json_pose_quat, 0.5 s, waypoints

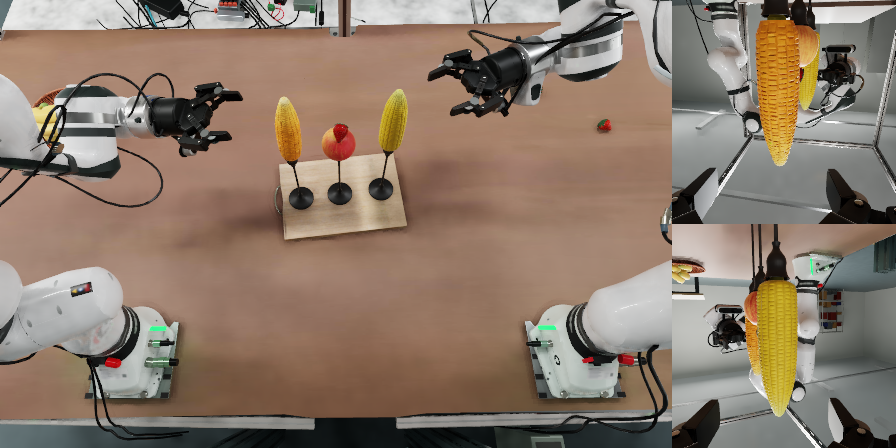R 431 -180 369, -40 92 -1, -92 -40 0, 89. L 382 224 376, -14 -97 21, 99 -15 0, 89. Camera -102 16 1030, 36 2 -93, 0 -100 -2
{"right": {"position": [0.431, -0.180, 0.369], "rotation": [0.387, -0.596, 0.389, 0.586], "gripper": 0.089}, "left": {"position": [0.382, 0.224, 0.376], "rotation": [0.507, 0.475, 0.411, -0.590], "gripper": 0.089}}

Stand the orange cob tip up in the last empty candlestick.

{"right": {"position": [0.431, -0.180, 0.368], "rotation": [0.386, -0.596, 0.389, 0.587]}, "left": {"position": [0.383, 0.224, 0.377], "rotation": [0.508, 0.477, 0.410, -0.589]}}
